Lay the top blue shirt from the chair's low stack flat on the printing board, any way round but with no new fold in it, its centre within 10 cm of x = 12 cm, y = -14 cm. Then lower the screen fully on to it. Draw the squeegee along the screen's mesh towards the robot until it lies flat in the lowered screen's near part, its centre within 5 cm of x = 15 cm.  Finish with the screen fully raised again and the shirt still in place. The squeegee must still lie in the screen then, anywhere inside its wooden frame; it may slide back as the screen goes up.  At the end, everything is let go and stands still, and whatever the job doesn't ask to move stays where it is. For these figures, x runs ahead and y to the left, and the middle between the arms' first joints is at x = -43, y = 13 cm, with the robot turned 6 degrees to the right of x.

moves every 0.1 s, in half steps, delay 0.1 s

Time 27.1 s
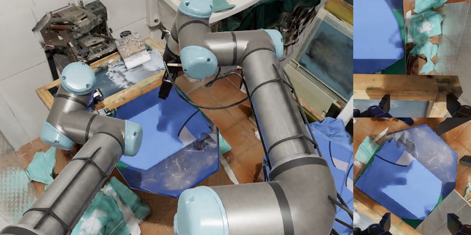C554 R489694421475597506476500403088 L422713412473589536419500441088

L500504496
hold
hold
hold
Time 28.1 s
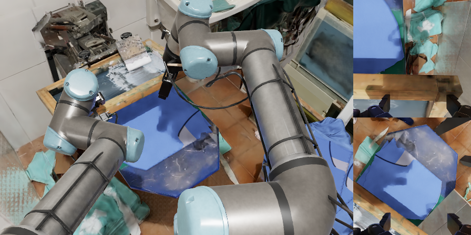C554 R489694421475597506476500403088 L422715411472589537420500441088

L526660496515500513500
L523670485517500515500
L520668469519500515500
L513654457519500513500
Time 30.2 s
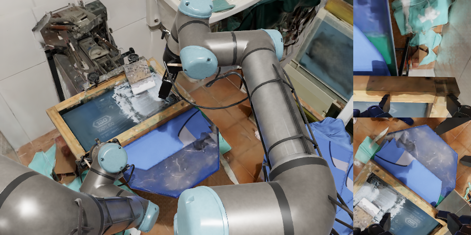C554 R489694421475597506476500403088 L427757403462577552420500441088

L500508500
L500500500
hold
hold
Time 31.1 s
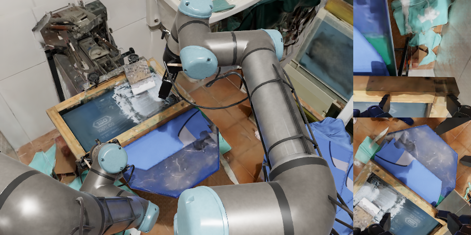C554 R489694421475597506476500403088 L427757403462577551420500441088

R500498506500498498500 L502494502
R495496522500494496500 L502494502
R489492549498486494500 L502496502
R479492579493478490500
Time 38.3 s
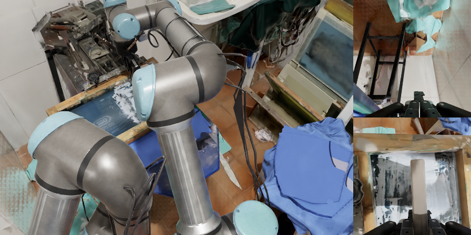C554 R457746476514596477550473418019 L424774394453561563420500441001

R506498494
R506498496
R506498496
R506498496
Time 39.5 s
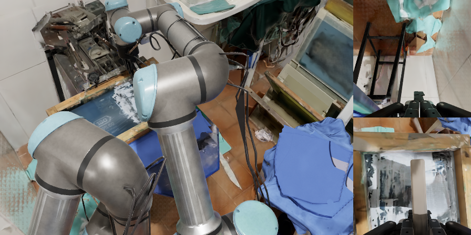C554 R458747474514596477550474418019 L424774394453562563420500441001

R502496500
R502496502
R502496502
hold
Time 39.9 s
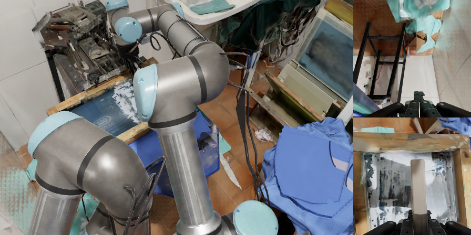C554 R458747474514596478550474417019 L424774394453562563420500441001

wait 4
R498502500
R498504500
R498506500
R498508500
R498510500
R500510498
R500512498
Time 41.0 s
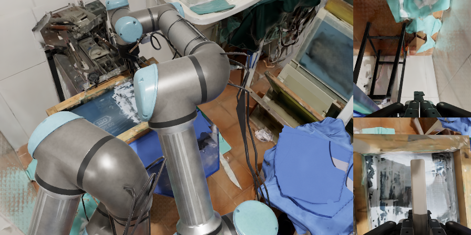C554 R459746474513597478550474417019 L424774394453561563420500441001

R500514498
R500512498
R500512498
R500514498
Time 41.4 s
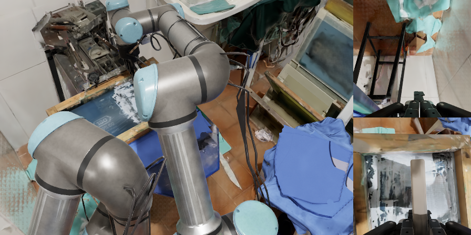C554 R459747474513597478550474417019 L424774394453561563420500441001

R500512498
R500514498
R500500500
hold
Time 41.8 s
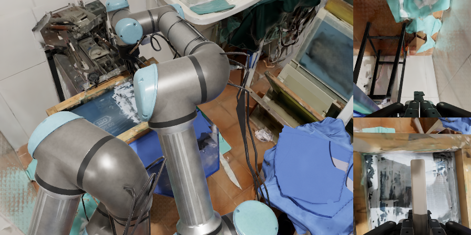C554 R459748474513597478550474417019 L424774394453561563420500441001

R500498500
hold
R505500490
R513502479
R518504469
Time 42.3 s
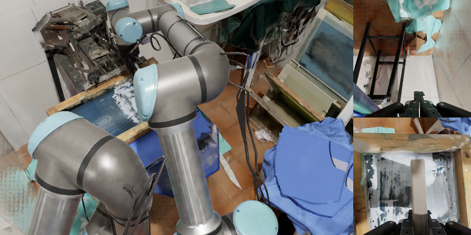C554 R459747474514597478550474417019 L424774394453561563420500441001

R524500464
R526500460
R528500460
R527500458
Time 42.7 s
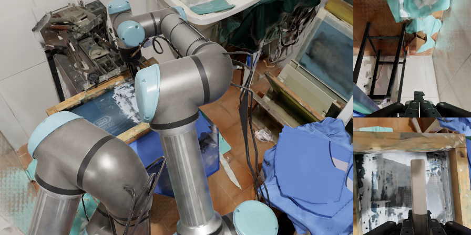C554 R461748471514596478550474417019 L424774394453561563420500441001

R527500458
R524500464
R524500464
R524500464
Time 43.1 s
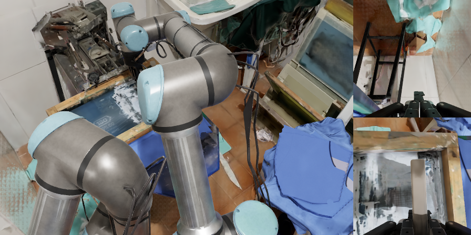C554 R464748465514596478550474417019 L424774394453561563420500441001

R526500462
R528500460
R527500458
R527500458
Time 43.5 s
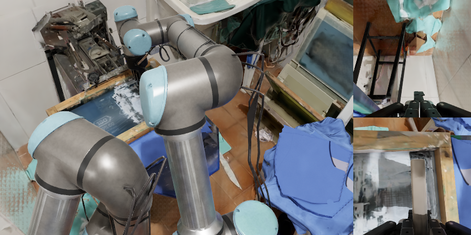C554 R467748461514596478550474417019 L424774394453561563420500441001

R527502458
R527502458
R524502464
R522500467
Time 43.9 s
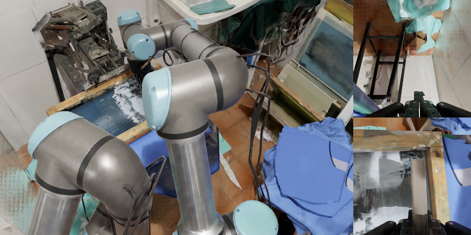C554 R470748456514596478550474417019 L424774394453561563420500441001

R520500469
R517500477502500500525
R511500483502500500525
R507500492502500500525
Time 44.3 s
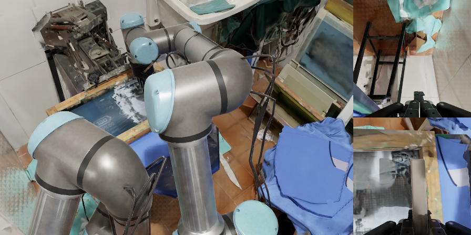C554 R473748453514597478550474417019 L424774394453561563420500441001

R504500496502500500525
R502500498500500500514
hold
hold
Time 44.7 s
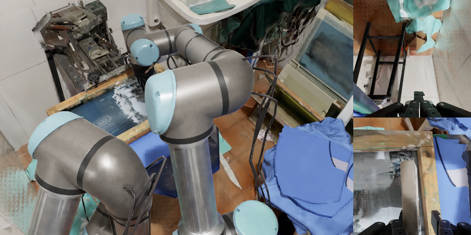C554 R473748452514597478550474417044 L424774394453561563420500441001

hold
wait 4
R495508508500500502540
R491516517500500502540
R485526523500500500540
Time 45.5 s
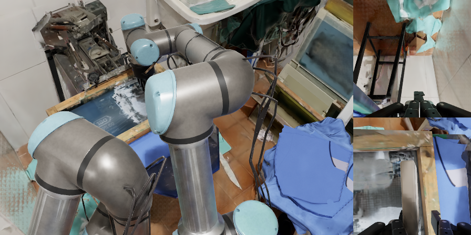C554 R473748452514597478550474417044 L424774394453561563420500441001

R484532527500500500540
R482534529500500500528
R482538529500500500512
R482540527
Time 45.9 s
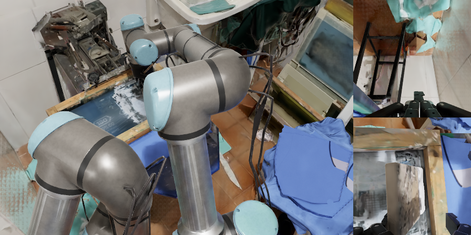C554 R472751455513597478550474417084 L424774394453561563420500441001

R482542525
R484542525
R484542525
R484544525
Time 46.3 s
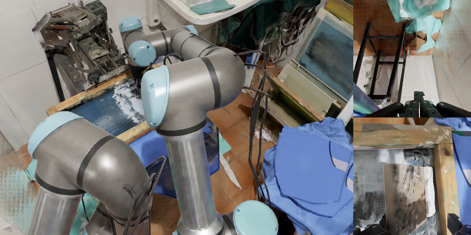C554 R470756458513597478550474417088 L424774394453561563420500441001

R484544525
R485540521
R483530523
R482520525
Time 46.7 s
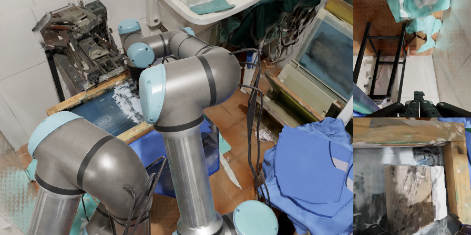C554 R468760461513597478550474417088 L424774394453561563420500441001

R480512527
R483506521
R485468521
R487430521
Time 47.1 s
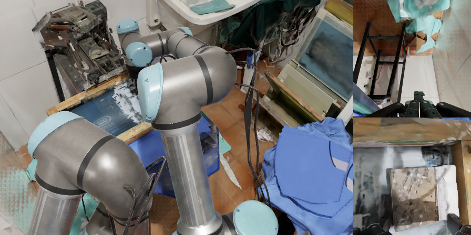C554 R466762464513597478550474417088 L424774394453561563420500441001

R491432517
R495444512
R496462508
R498480504
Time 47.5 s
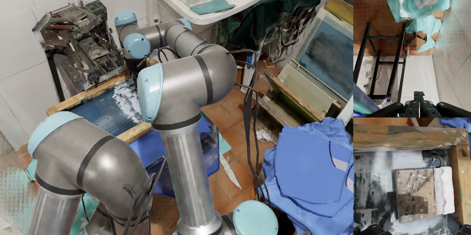C554 R465755466513597478550474417088 L424774394453561563420500441001

R498490502
hold
R500504498
R500508498
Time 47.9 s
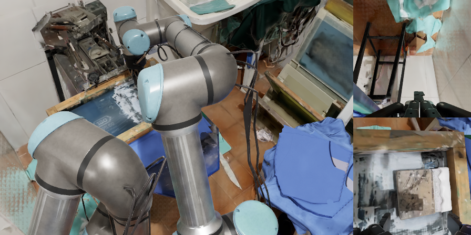C554 R465752467513597478550474417088 L424774394453561563420500441001

R500508498
R500508498
R500506498
R500504498
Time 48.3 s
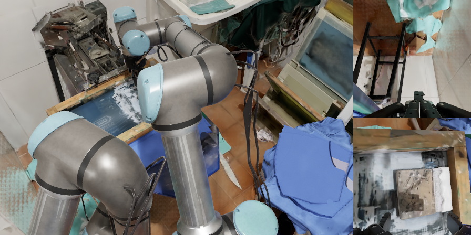C554 R465753467513597478550475417088 L424774394453561563420500441001

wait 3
R506472494
R511444487
R520416471502504502500
R527394458504508504500
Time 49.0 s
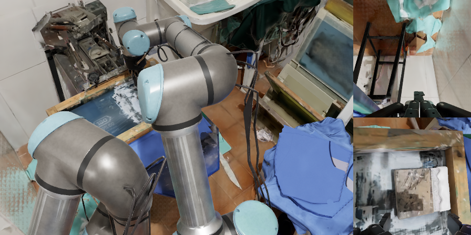C554 R465751466513597478550474417088 L424774394453561563420500441001

R533392446506522508500
R536398436509534513500
R541394423513544517500
R547390413515550519500
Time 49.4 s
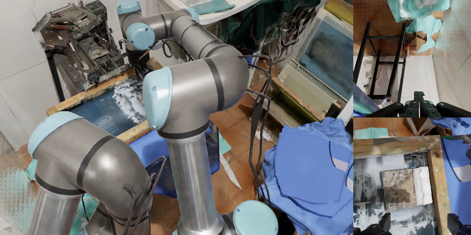C554 R468739460509597479544477413088 L424774394453561563420500441001

R550386405515552519500
R554382399515554521500
R554382397515556521500
R556380394515556521500
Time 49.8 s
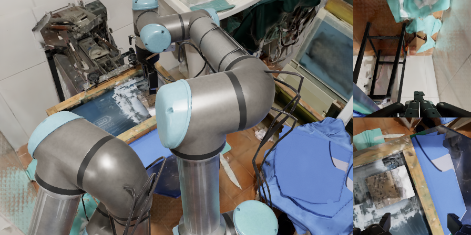C554 R474726449498599484526485405088 L424774394453561563420500441001

R556380394515556521500
R556380394515556521500
R554382395515556521500
R554382397515556521500
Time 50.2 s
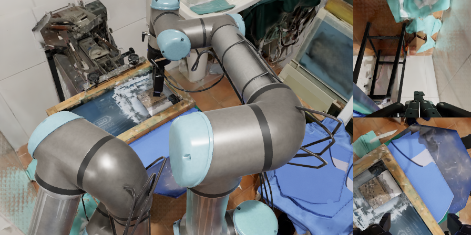C554 R481711436486599492504493400088 L424774394453561563420500441001

R548394405515550519500
R545404413513546517500
R532432438511532513500
R522454459506520508500
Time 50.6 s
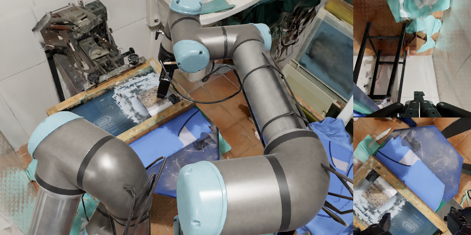C554 R487699425478597502483498401088 L424774394453561563420500441001

R513474477504512506500
R505486488502506502500
R504492494
R502496498
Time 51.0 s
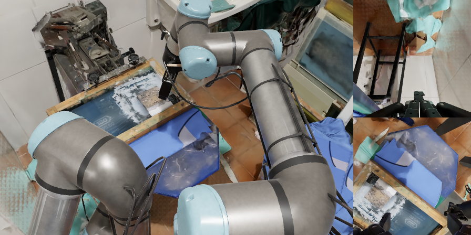C554 R489695421475597506477500403088 L424774394453561563420500441001

hold
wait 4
L500480500
L500460500
L500432500498500498500
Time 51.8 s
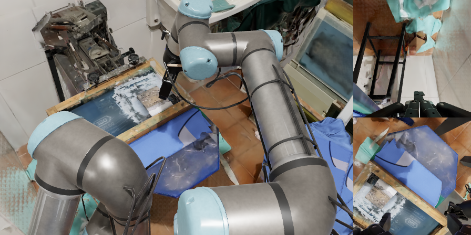C554 R489694421475597506476500403088 L424774394453562563420500441001

L500410500496500496500
L498378502494500494500
L496354506492500495500
L491330513492500493500
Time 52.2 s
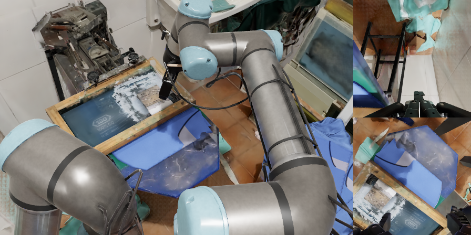C554 R489694421475597506476500403088 L424765394454563563419500441001

L489316517492500493500
L489354513494500494500
L485350517494500494500
L481346521494500494500
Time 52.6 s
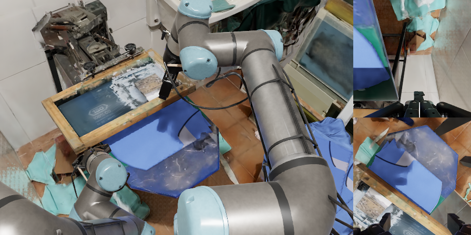C554 R489694421475597506476500403088 L423746396456566560420500441001

L476332532492500493500
L470320540492500493500
L476358532494500494500
L472354536494500494500
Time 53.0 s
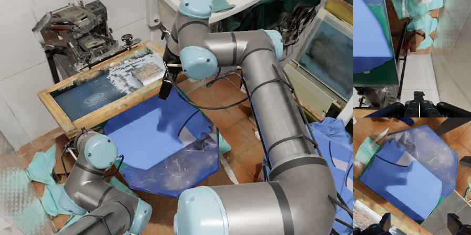C554 R489694421475597506476500403088 L420725400457570558420500441001

L469352542492500495500
L463346548492500493500
L459342555492500493500
L459354555492500493500
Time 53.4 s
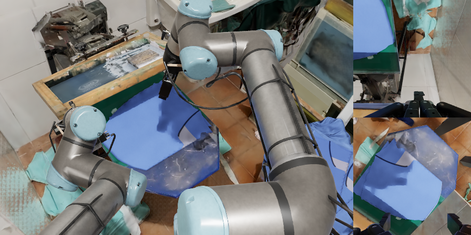C554 R489694421475597506476500403088 L417708405459573555420500441001

L461368552494500494500
L467390544494500496500
L470410540
L478434529
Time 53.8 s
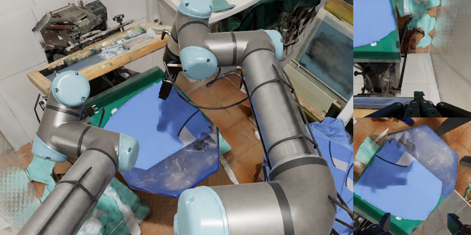C554 R489694421475597506476500403088 L412692411461575553420500441001

L483452523498500498500
L489470515
L495482510
L496490506
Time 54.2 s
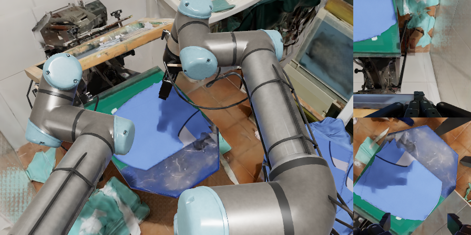C554 R489694421475597506476500403088 L410685414461576552420500441001

L498496504
hold
hold
hold
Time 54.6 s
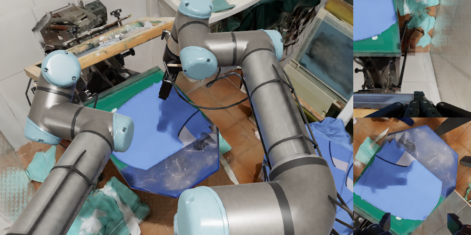C554 R489694421475597506476500403088 L410685415462576552420500441001

L500498502
L498496502
L498494502
L498494502
L498494502
L498494502
L498494502
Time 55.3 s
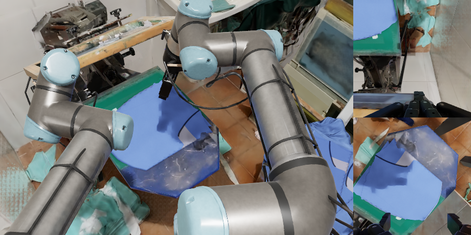C554 R489694421475597506476500403088 L410684415462576552420500441001

L498494502
L500500500
hold
L500500498
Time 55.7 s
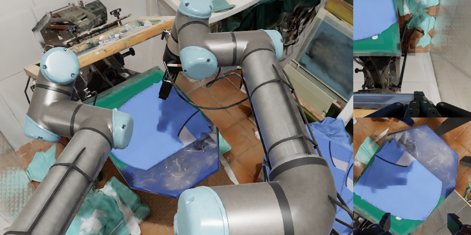C554 R489694421475597506476500403088 L410684415462577552419500441000

hold
L513486483
L524472466
L541446443500500500526
L555428422498500500526
L563410412498500500540
